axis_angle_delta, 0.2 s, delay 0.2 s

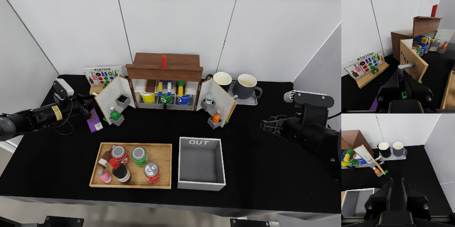R 282 -340 235, 72 -7 -69, -11 -99 -2, 23. L 429 234 141, 69 -63 -35, -67 -74 0, 10. Camera 21 -49 638, 57 1 -82, 2 -100 0

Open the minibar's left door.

right position: 0.0 0.0 0.0; rotation: 0.19 0.02 -0.98 0.1; gripper: 2.4
left position: 1.5 0.8 0.1; rotation: -0.59 0.03 -0.81 0.7; gripper: 0.5
